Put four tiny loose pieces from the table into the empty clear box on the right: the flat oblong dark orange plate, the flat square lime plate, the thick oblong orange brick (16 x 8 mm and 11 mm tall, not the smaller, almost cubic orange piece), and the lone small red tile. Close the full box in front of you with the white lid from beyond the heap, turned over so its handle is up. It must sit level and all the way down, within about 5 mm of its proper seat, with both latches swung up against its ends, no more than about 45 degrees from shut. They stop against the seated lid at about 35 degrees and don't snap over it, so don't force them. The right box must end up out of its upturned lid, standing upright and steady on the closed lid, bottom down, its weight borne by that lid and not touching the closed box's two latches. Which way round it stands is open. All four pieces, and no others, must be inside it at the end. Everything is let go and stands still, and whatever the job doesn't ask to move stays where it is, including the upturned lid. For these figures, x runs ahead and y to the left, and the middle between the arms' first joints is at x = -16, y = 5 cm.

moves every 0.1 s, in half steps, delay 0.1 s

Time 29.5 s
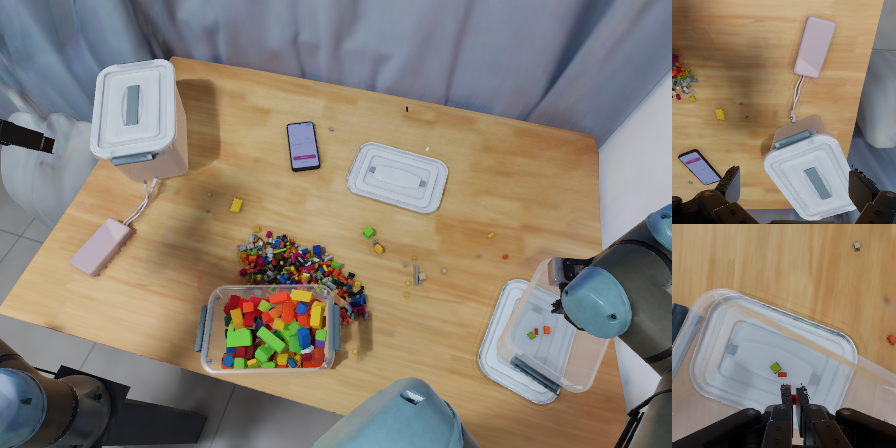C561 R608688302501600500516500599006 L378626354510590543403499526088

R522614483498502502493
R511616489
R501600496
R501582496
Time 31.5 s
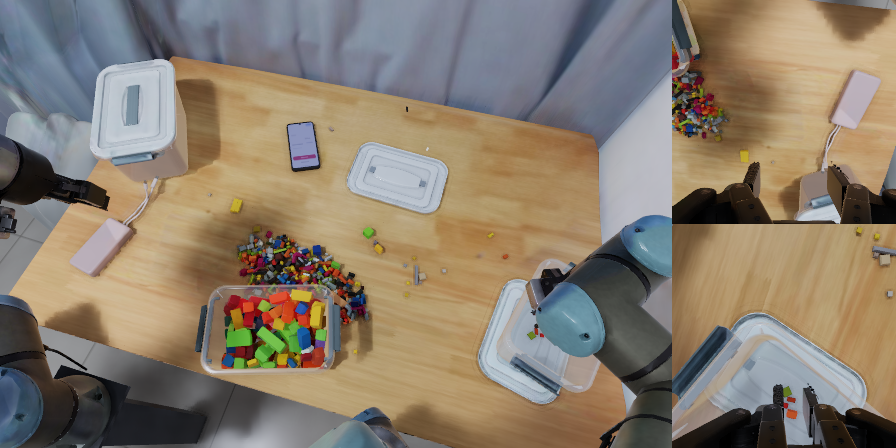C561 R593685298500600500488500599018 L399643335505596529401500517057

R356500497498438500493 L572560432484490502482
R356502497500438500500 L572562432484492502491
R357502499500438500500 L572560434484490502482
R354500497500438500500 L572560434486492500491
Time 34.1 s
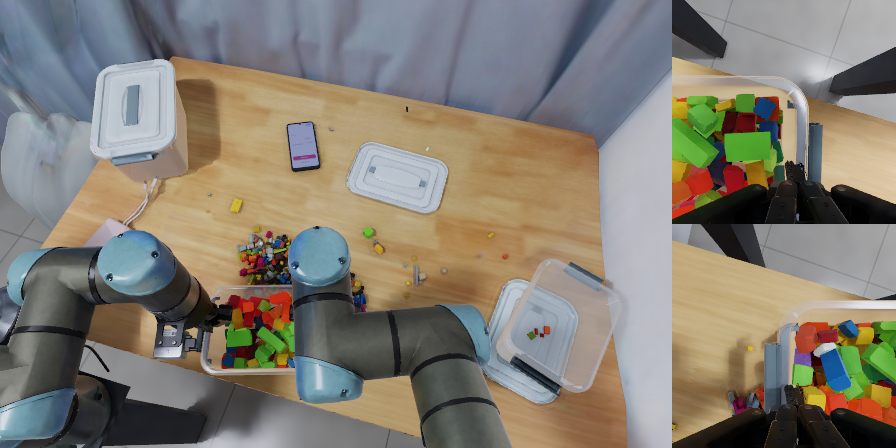C561 R496689296500600500400500498000 L441689296500600500400500498001

R520502501 L480500501
R520504499 L480502501
R520506497 L482504500
R516506500 L482506500
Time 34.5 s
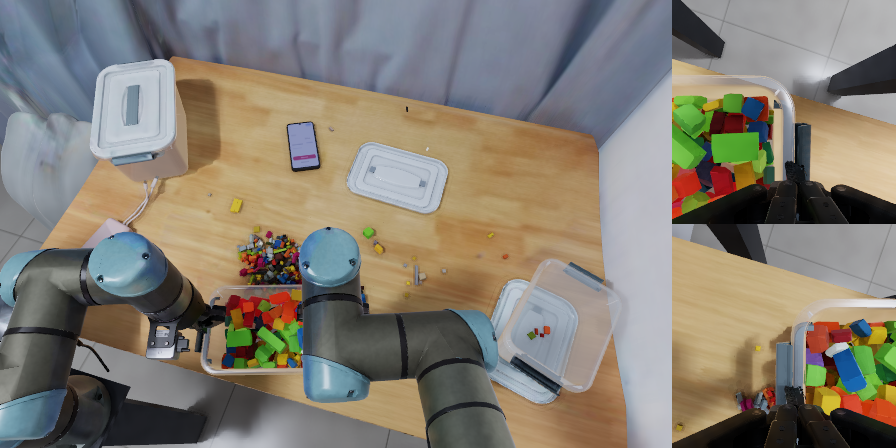C561 R499690297500600500400500498000 L438690296500600500400500498001

R514508500 L484506500
R514508500 L486508500
R510506499 L492506499
R504502499 L496504501
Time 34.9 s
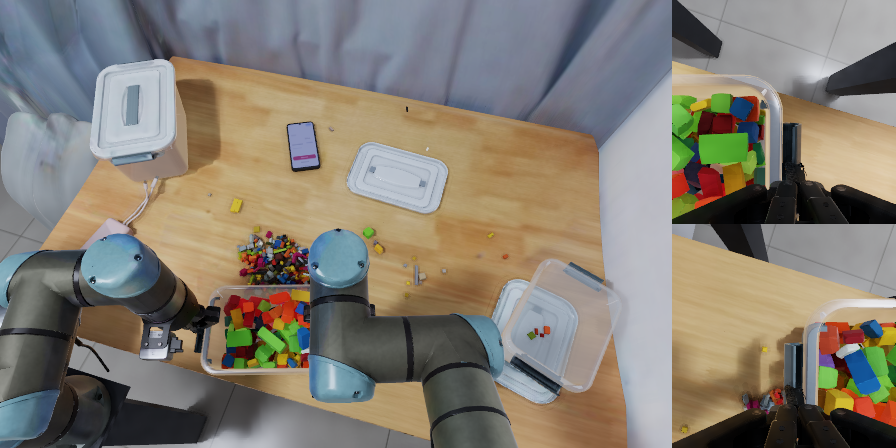C561 R502691297500600500400500498000 L435691296500600500400500498001

hold
hold
hold
R500470502 L504472503
R500438502 L507446507500498502500
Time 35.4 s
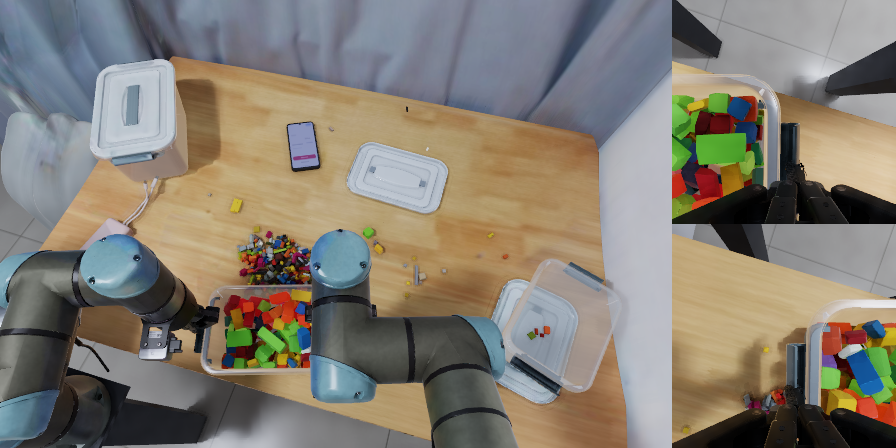C561 R503691296500600500400500498000 L434691296500600500400500498001

R520402512499498508500 L541432533500488500500
R539390519498498514500 L566442558500476500500
R576400541493494527500 L598468586500466500500
R598420552491492536500 L609484595500462500500
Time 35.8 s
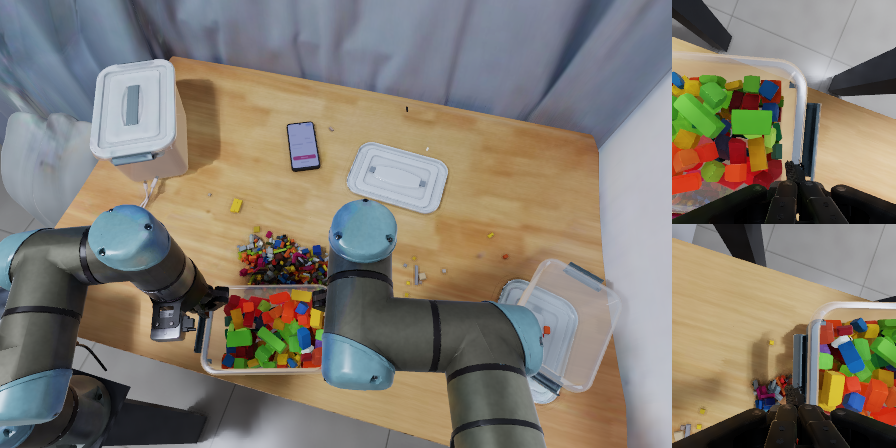C561 R507674299495600498400495497000 L442681302500600500401500489001

R617440563490490544500 L616500602500460500514
R617444565490490546500 L616498602500460500500
R614446570487488554514 L614500602500462500500
R611448574484486563500 L616500602500462500493
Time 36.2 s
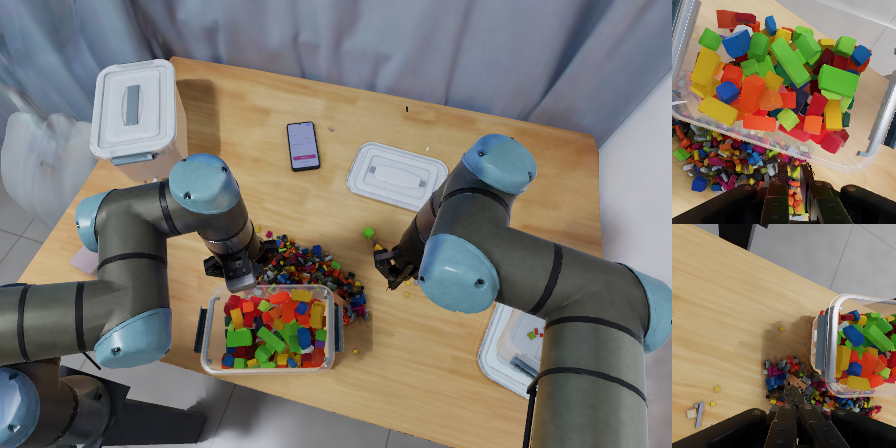C561 R527663310469595491406468492000 L462680320500600500406500465014

R594452572483484569510 L616500602500460500493
R580458568483484569500 L616500602500460500493
R559466563483482571504 L614500602500460500500
R548470562483484571507 L614500602500460500500
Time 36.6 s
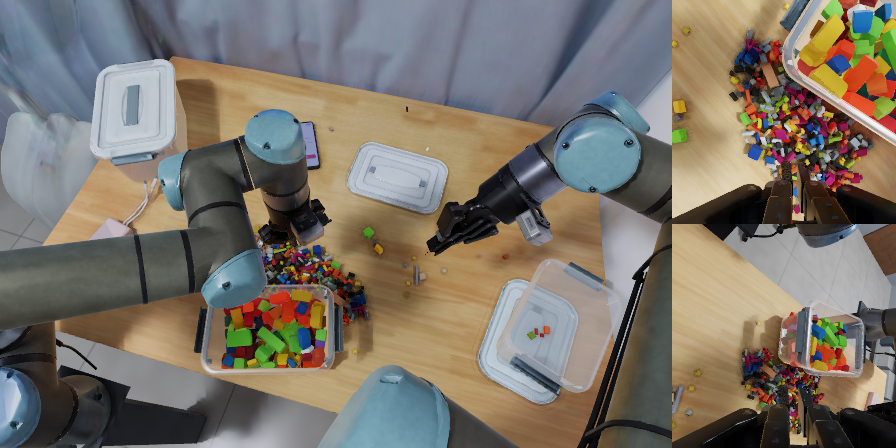C561 R543654322435572476428431489011 L483680338500600500417500444007

R542474559483484571514 L616502602500460500500
R542472559483484571508 L616500602500460500500
R544472557483484571514 L614502602500460500500
R542472557483484569508 L614502602500460502500
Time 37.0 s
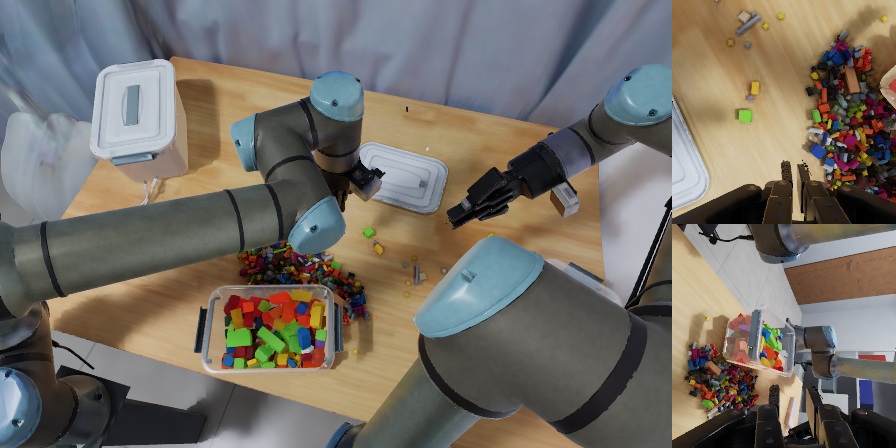C561 R550649331416540464460408492024 L502680354500600500432500427007

R534478546485488554511 L614510600500460502505
R527486535489490542500 L614518600500462500505
R512494517495494521500 L596548588500466500506
R505498507499498508500 L583570576500472500500
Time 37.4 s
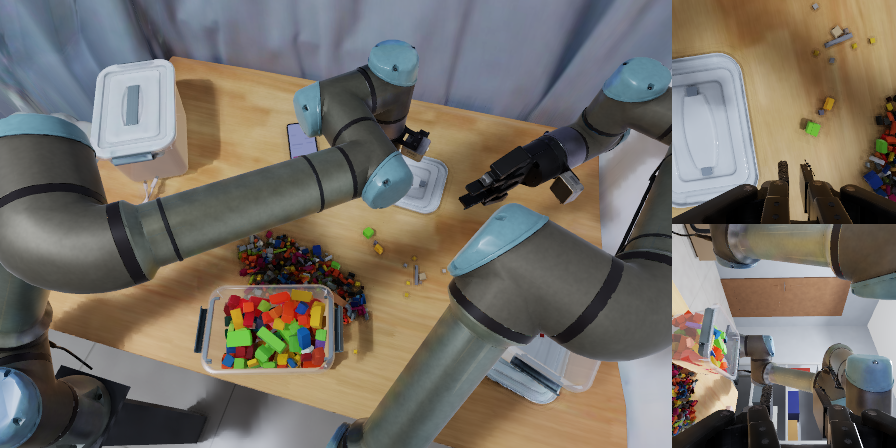C561 R557644341411502454498400500036 L525682375500600500454500411012

L555598549500480502500
L539606535500486500500
L518598516500494500500
L507582509
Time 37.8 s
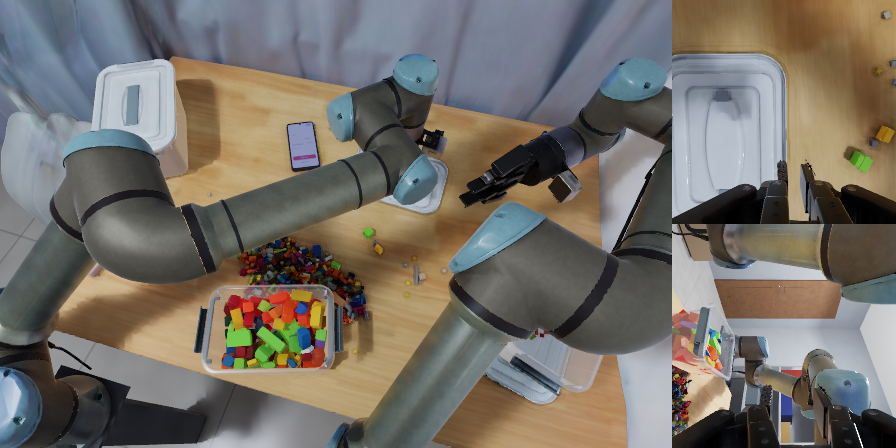C561 R557644341411500454500400500036 L535698383500600500465500406013

L500546502
L500522500
hold
hold
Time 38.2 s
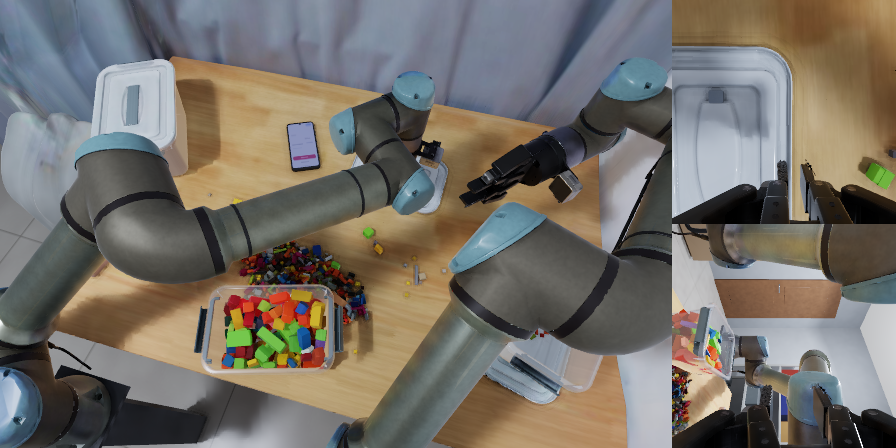C561 R557644341411500454500400500036 L535706384500600500466500406013

L498526500
L498548500
L498564500
L498564500
L498548500
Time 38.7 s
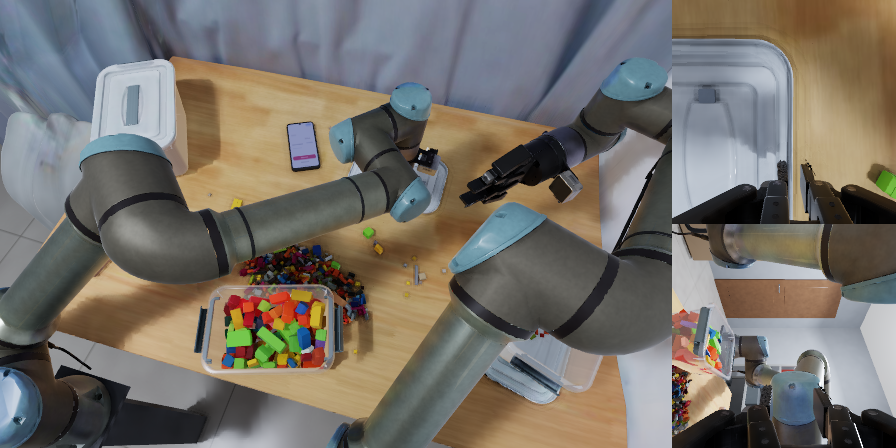C561 R557644341411500454500400500036 L535714384500600500466500406013

L498532500
L498518500
L498518500
L498518500
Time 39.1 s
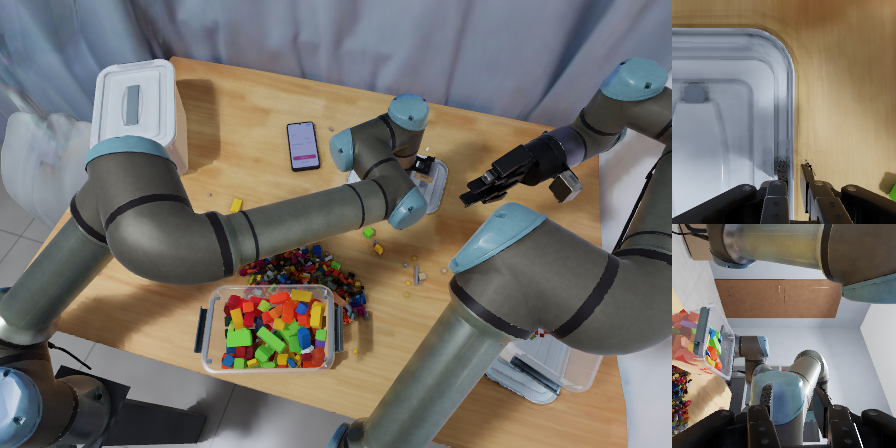C561 R557644341411500454500400500036 L535719384500600500466500406013

L500516500
L500512500
L500506500
hold
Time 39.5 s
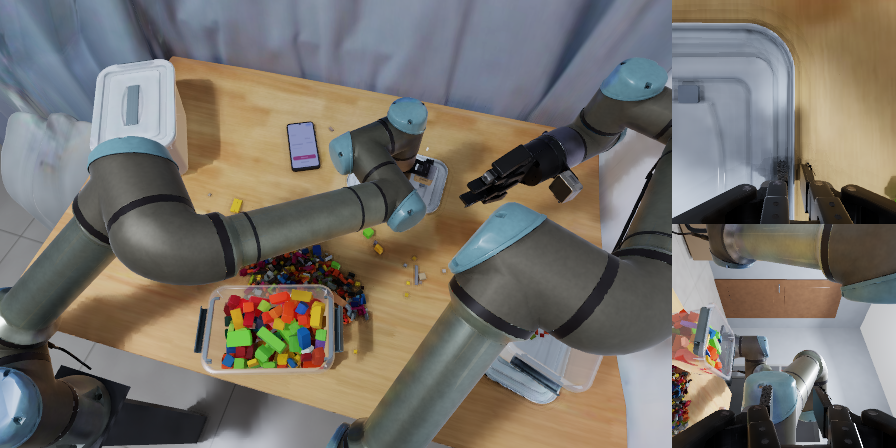C561 R557644341411500454500400500036 L535721384500600500466500406013

hold
hold
L500500500500498500487
L500500500500498500487
L500500500500500500488
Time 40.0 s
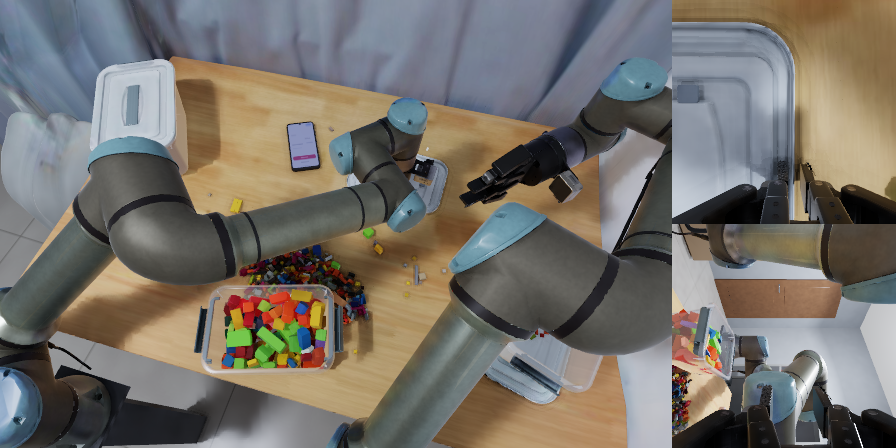C561 R557644341411500454500400500036 L535722384500600500466500406007

hold
hold
hold
hold
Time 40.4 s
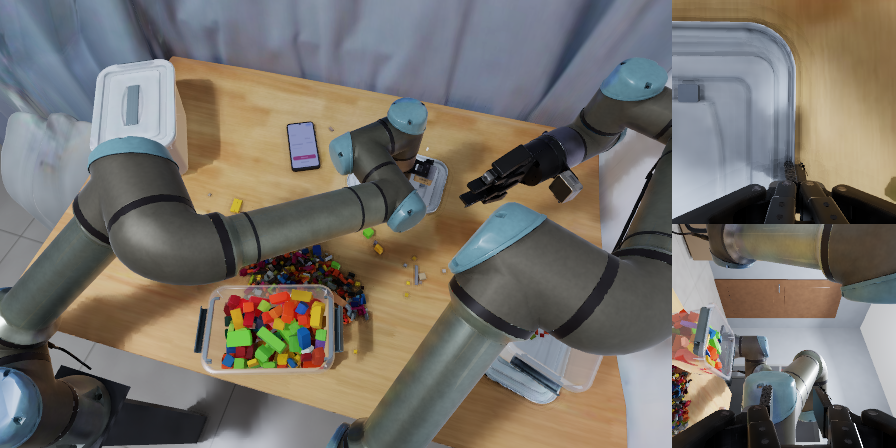C561 R557644341411500454500400500036 L535721384500600500466500406002

L498478500
L496456499
L489430493500502500498
L483416492500504500499
L465414480500510500499
L452420472500514500499
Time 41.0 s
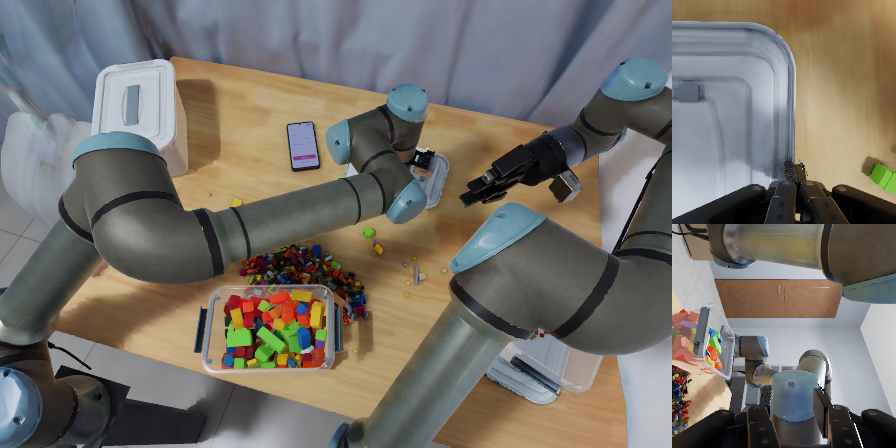C561 R557644341411500454500400500036 L533713383500600499465499406002

L437426462502518498499
L432432458502520498499
L426438455500520500499
L428438457500520500499
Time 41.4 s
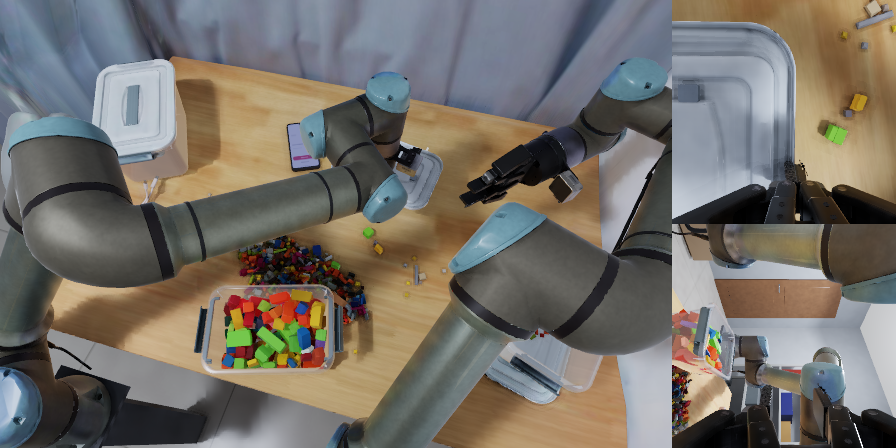C561 R557644341411500454500400500036 L521699376500600499454499411002

L428438455500520500499
L428438455500522498499
L428438455500522498499
L426438455500520498499
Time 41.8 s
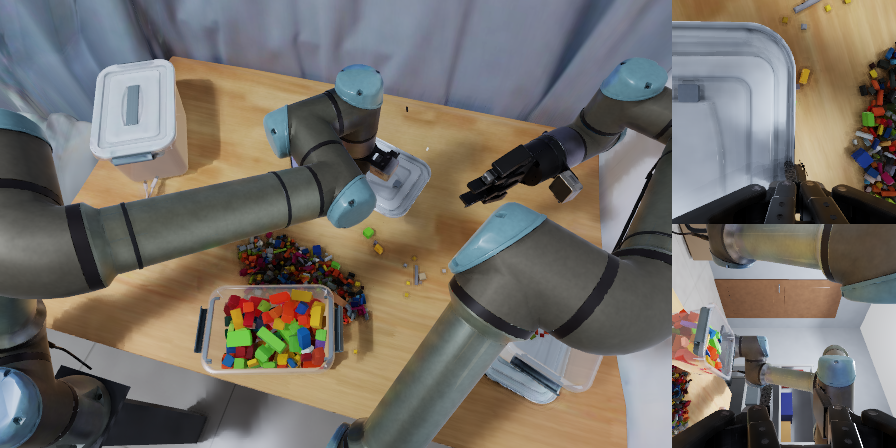C561 R557644341411500454500400500036 L508689368499600499443499418002

L426438455502520500499
L426440455502520500499
R477504511 L426440455502522500499
R452506522 L426440455500520500499
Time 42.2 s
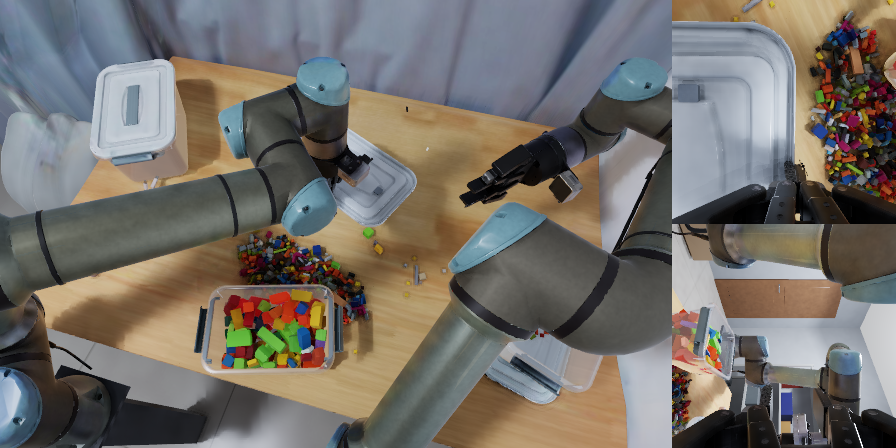C561 R557644341411500454500400500036 L494678360499600500433499426002

R424508534 L426440455500520500499
R416508537 L426440455500520500499
R410510540 L426440455500522498499
R410510540 L426440455500522498499
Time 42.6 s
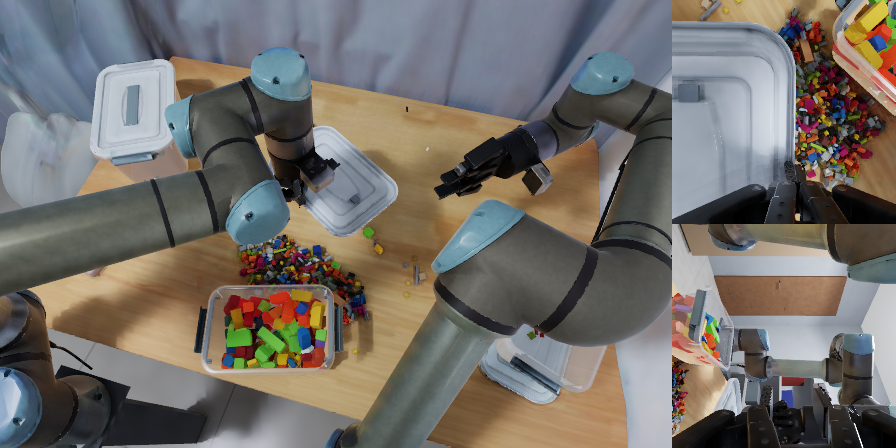C561 R544646347411501454500400500036 L481668352499600500424499435002

R410512540 L426442455500520498499
R410512540 L425442453500520500499
R411512542 L428444455500520500499
R411512542 L430444457500520500499
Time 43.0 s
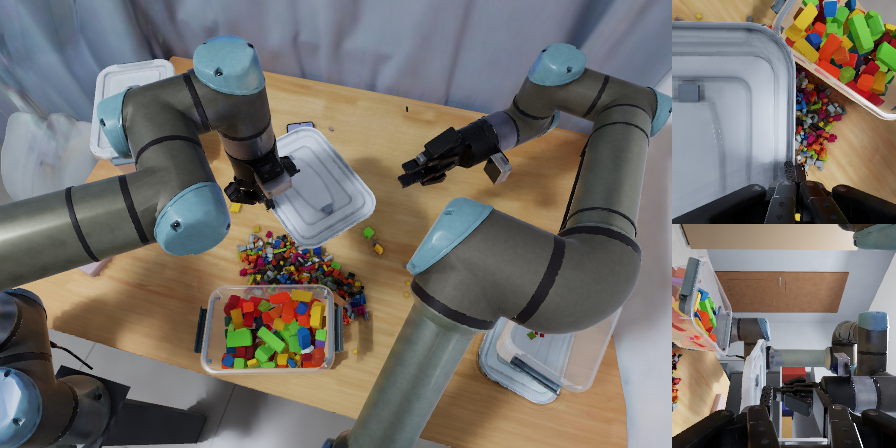C561 R530647353411501454500400500036 L469659345500600499417499444002

R412512540 L443456467500516500499
R412512540 L456464473500512500499
R422510534 L478482487
R433510531 L491490493
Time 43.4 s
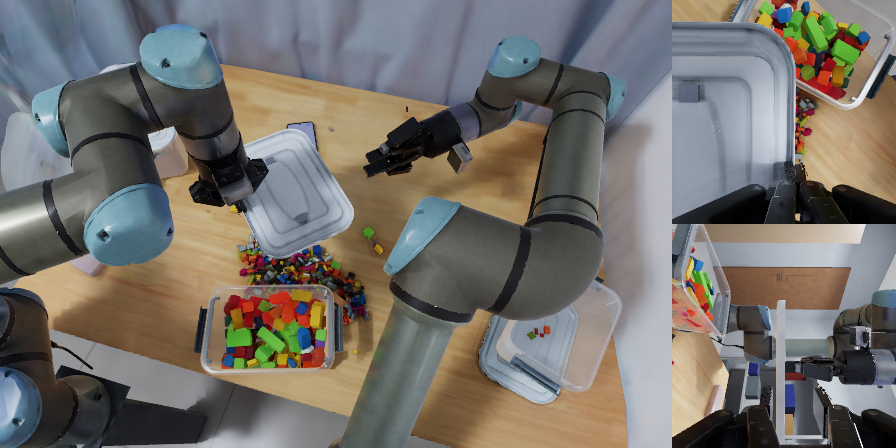C561 R513649361411501454500400499036 L458651338499600499411499453002

R464506515
R483504508
hold
hold
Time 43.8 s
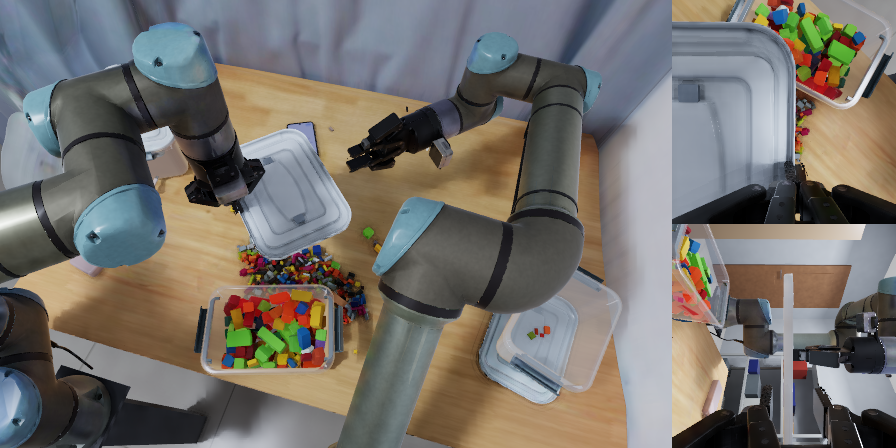C561 R507650364411501454500400500036 L457650338499600499411499454002

hold
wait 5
R478502487
R456504473
R445502465
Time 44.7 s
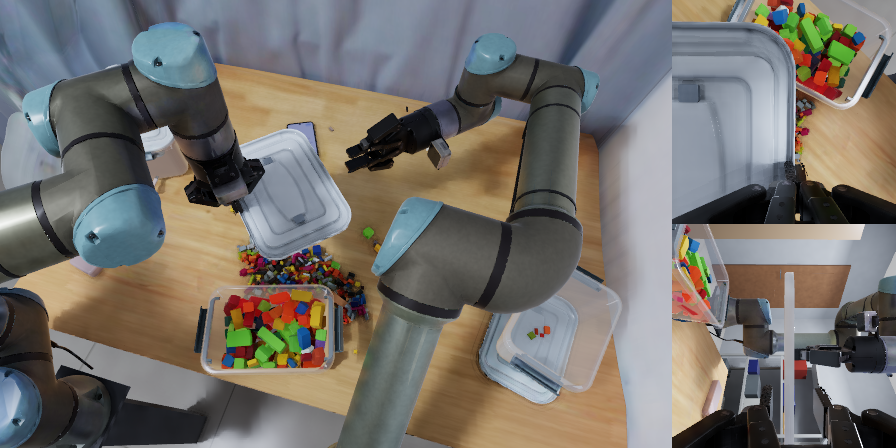C561 R506650364411500454500400500036 L457650338500600499411499454002

R450498470
R456498475502500500492
R457498477502500500492
R474498485500500500488
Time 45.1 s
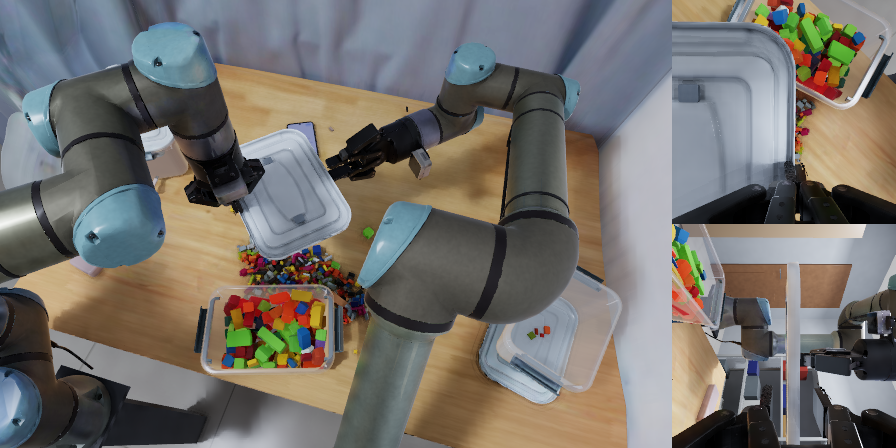C561 R495651358411500454500400500032 L457650338500600499411499454002

R489498493500500500495
hold
hold
hold
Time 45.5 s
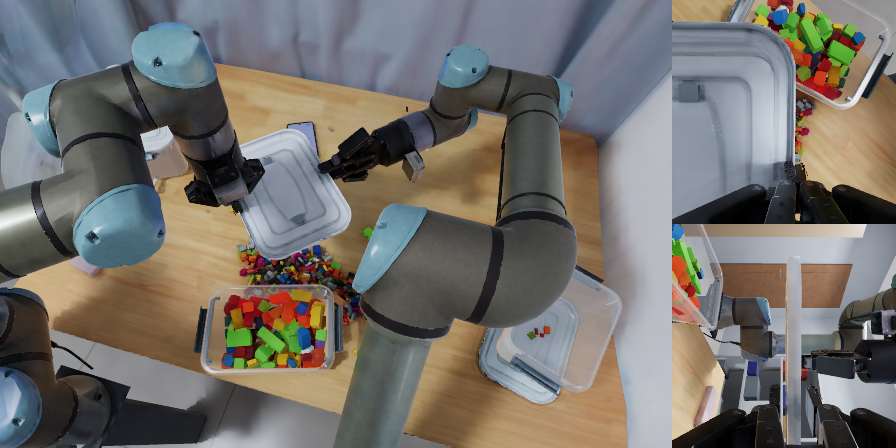C561 R493651356411500454500400500024 L457650338500600499411499454002

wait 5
R500498500500500500476
R500498500500500500476
R500500500500500500477
R500500498500500502488
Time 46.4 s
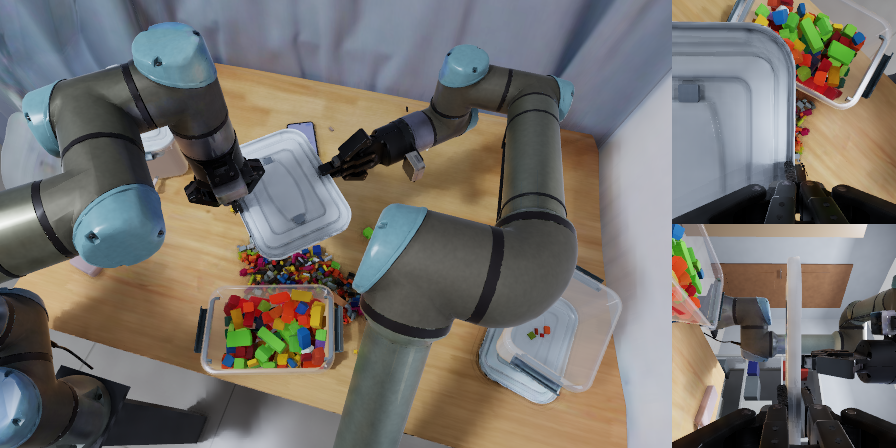C561 R493650357411501454500400500012 L457650338500600499411499454002

R500500498500500500488
R500500498500500500488
hold
hold
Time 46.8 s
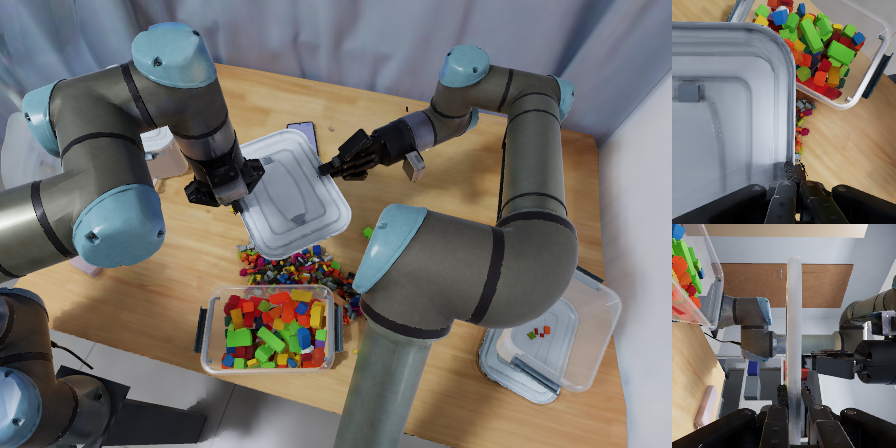C561 R493650356411501454500400499012 L457650338500600499411499454002

hold
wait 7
L500500500500500500514
L500500500500500500513
L500500500500500500513
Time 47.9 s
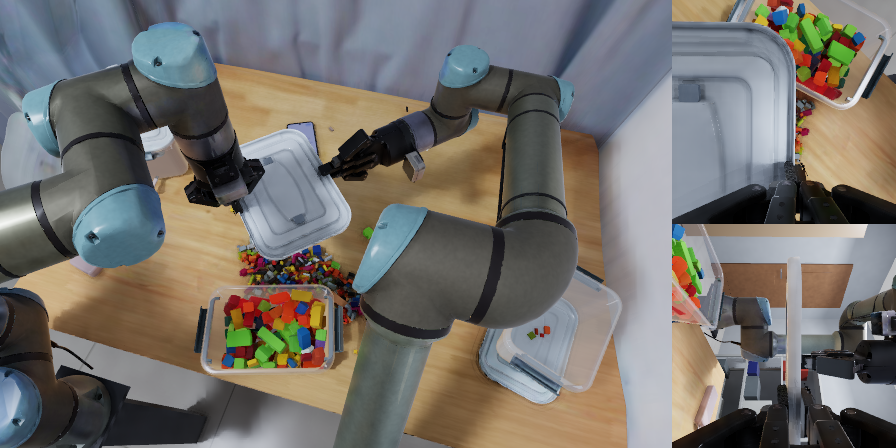C561 R493650356411501454500400499012 L457650338500600499411499454007

hold
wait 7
L500498500
L500496500
L496472499
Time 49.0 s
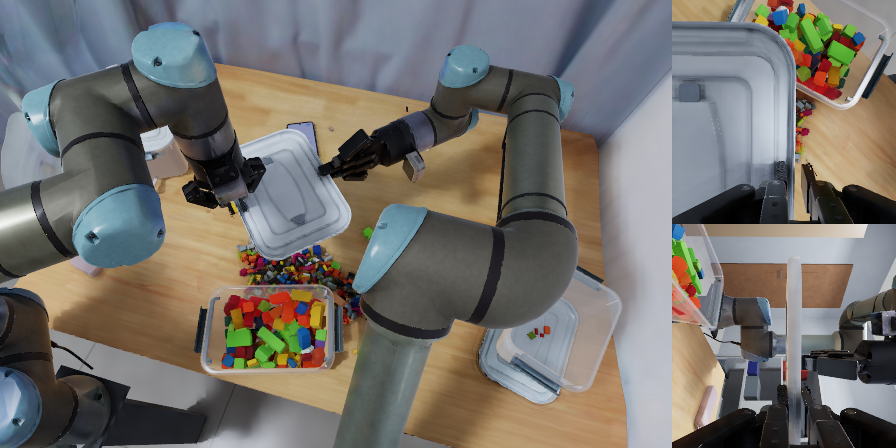C561 R493650356411501454500400500012 L457650338500600499411499454015

L489450495
L448450474500500500515
L409470453500500500515
R500500500485500492490 L386498430503506492530
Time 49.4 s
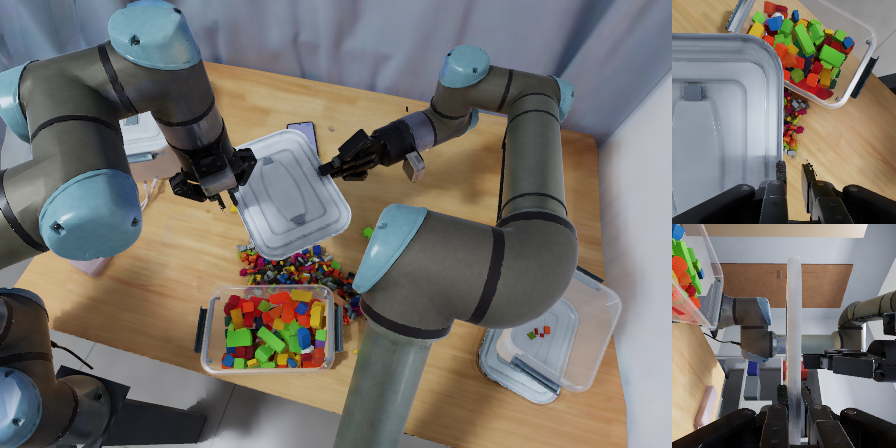C561 R493650356411501454500400500012 L452643335500600499411499454021

R500500500470500486490 L391510421504512483518
R498500500452500476490 L410530413508524469527
R498500500448498472490 L426540411509530461515
R495502495439494468490 L440552409512536454524
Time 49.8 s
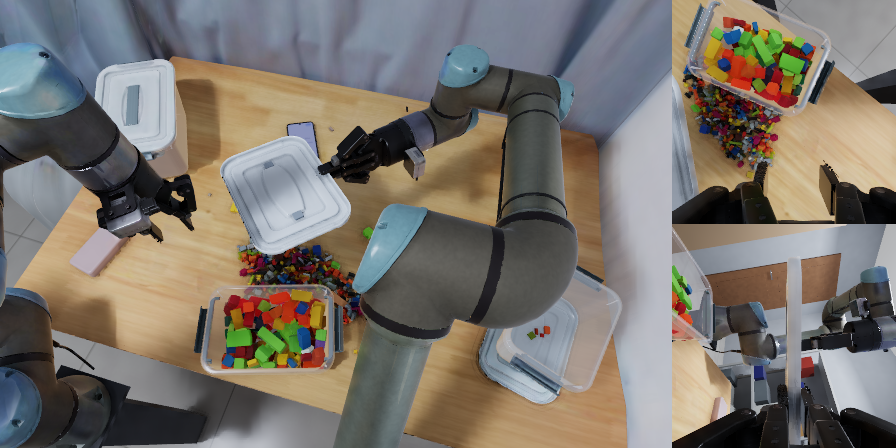C561 R493650356411500454490402519012 L434645321513599502408512463051

R494504489437492464490 L444552409512536454513
R489504479432486458490 L446552408512536452524
R484504474432482454490 L446552408512536452513
R479500466431476451490 L454544425509530461519
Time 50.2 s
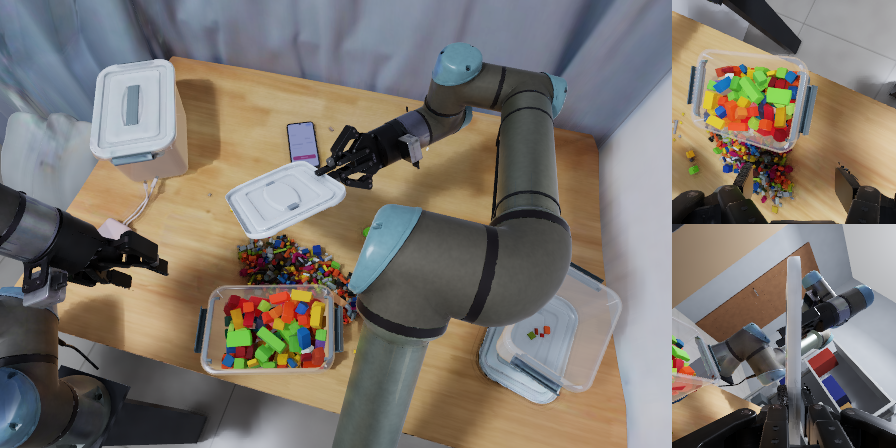C561 R492650354414501448466422553012 L424654305542591504410542485075

R479502462429476447490 L464534440508524469507
R476504459429472439490 L482518468504512485507
R474504455431470434490 L492510485501506494500
R469504452436468428490 L500504500
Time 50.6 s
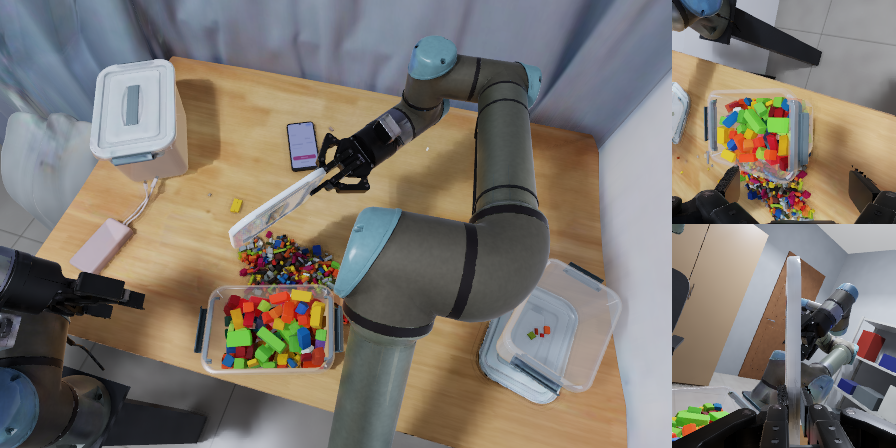C561 R488650348423503436440461570012 L418659295558582501418558499088

R469504448438468425490
R469512446445466420490
R469516446449466420490
R469530448457466417490
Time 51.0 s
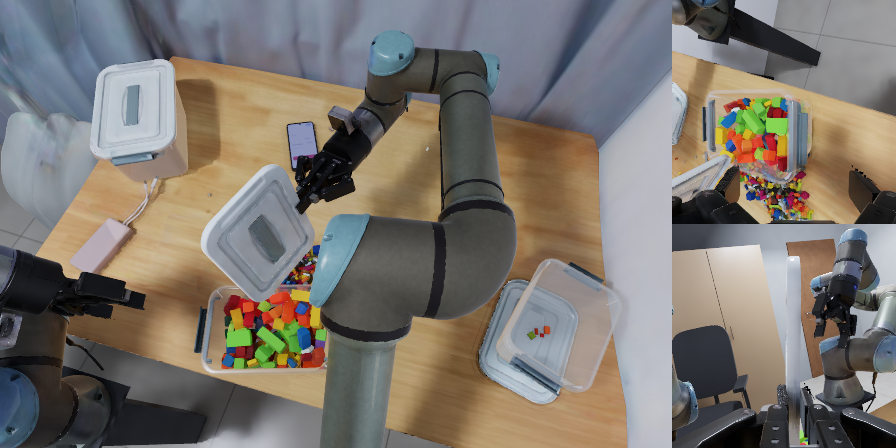C561 R482651337443507418422528556012 L418659295557582500418557499088

R469536448461468416490
R469548448469470417490
R471552447473470419490
R471558451480472422490
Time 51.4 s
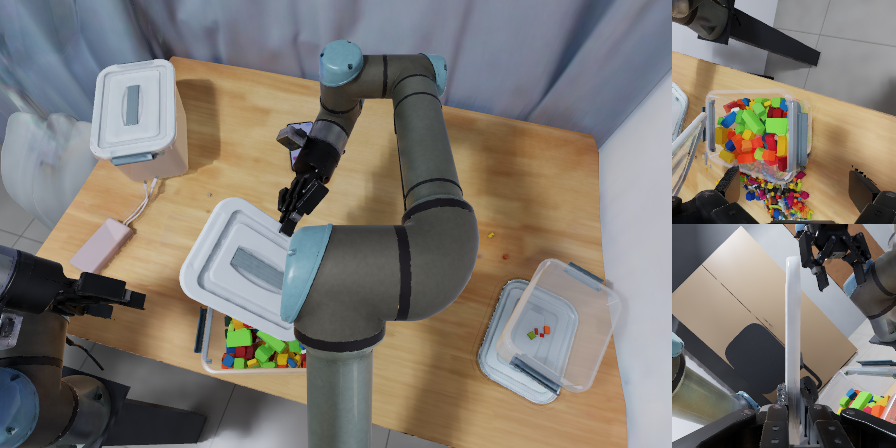C561 R476657327466511407441575530012 L418659295557582500418557499088

R474558453484474423490
R476560459491478431490
R479560462493480434490
R480556468497482448490
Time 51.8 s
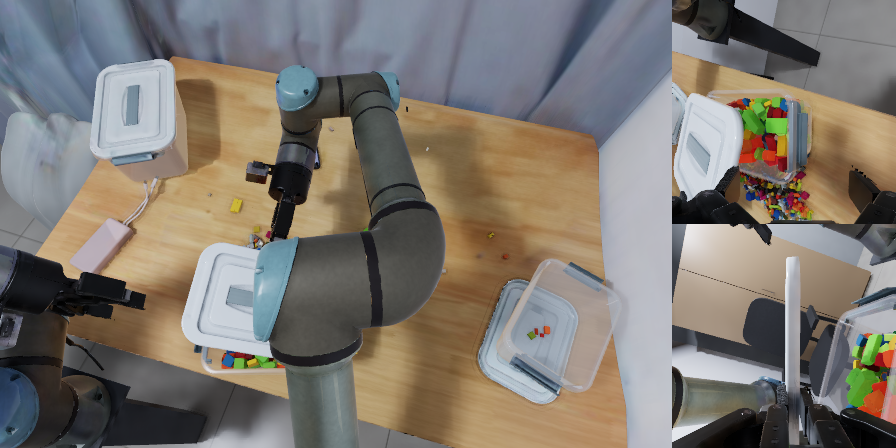C561 R472666319484513402474595516012 L418659295557582500418557499088

R482556472499484458490
R487548479501486478490
R492542485501490490490
R495530493500494498490
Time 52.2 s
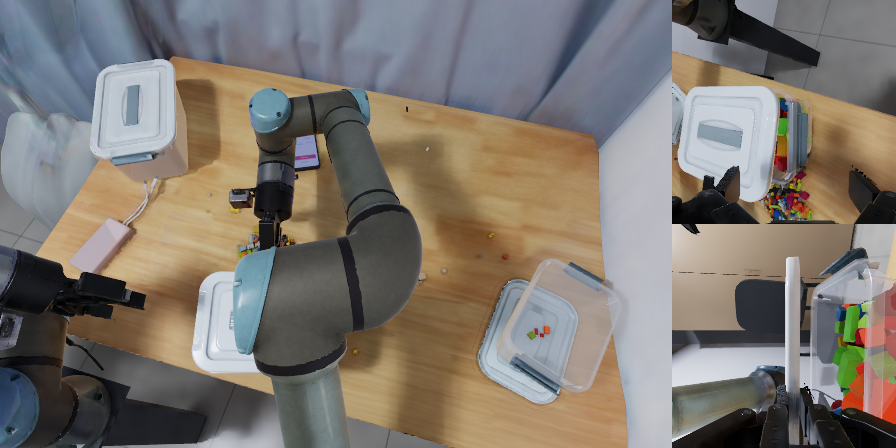C561 R469676314499514401500599514012 L418659295557582500418557499088

R498522498
R500512500
R500508502
R500504502
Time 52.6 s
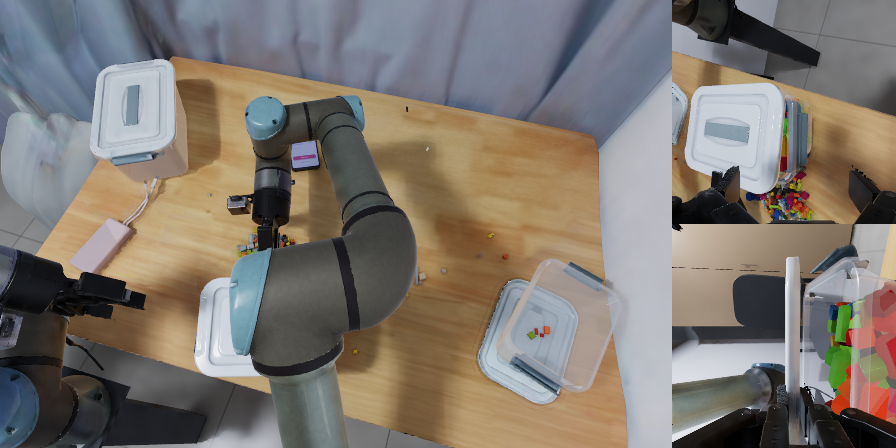C561 R468679313501514401500599514012 L418659295557582500418557499088

hold
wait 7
R500514500
R500528500500502502490
R500530500
